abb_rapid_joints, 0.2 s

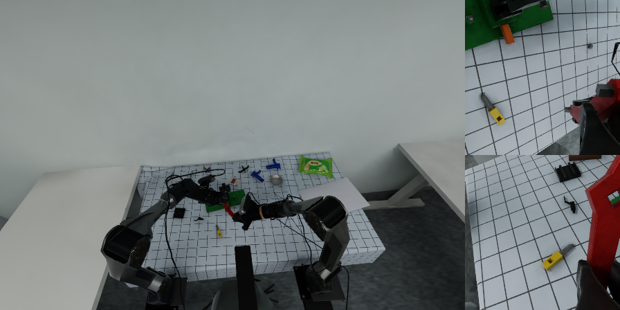R joints 31 105 -37 -71 -42 46, 242 -1 147, 15 80 -58, 92 -32 -21, 16. L joints -23 90 -60 -41 48 7, 286 57 219, 12 -60 -79, -14 -80 58, 16. Camera -113 7 984, 66 -1 -75, -5 -100 -3
T_ROB_R: MoveAbsJ [30.6,104.7,-36.8,-71.1,-42.4,45.5], vmax, fine, tool0;
T_ROB_R: g_MoveTo 16.4;
T_ROB_L: MoveAbsJ [-22.9,90.3,-59.6,-41.5,47.7,6.6], vmax, fine, tool0;
T_ROB_L: g_MoveTo 15.9;

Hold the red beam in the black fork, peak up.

T_ROB_R: g_MoveTo 2.2;
T_ROB_L: MoveAbsJ [-23.1,90.4,-59.7,-41.5,47.5,6.5], vmax, fine, tool0;
T_ROB_L: g_MoveTo 8.5;
